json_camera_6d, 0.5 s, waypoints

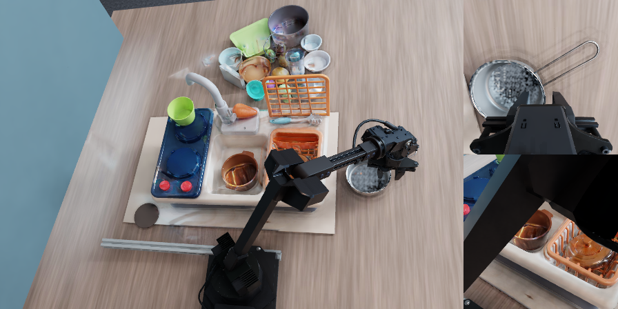R 352 41 985, 16 46 87, 97 9 -22, 29. Camera 976, -25 -48 -84
{"arm": {"position": [0.352, 0.041, 0.985], "rotation": [0.184, -0.881, 0.435, 0.970, 0.091, -0.225], "gripper": 0.029}}

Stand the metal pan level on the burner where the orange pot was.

{"arm": {"position": [0.354, 0.046, 0.993], "rotation": [0.175, -0.886, 0.428, 0.970, 0.080, -0.231], "gripper": 0.000}}
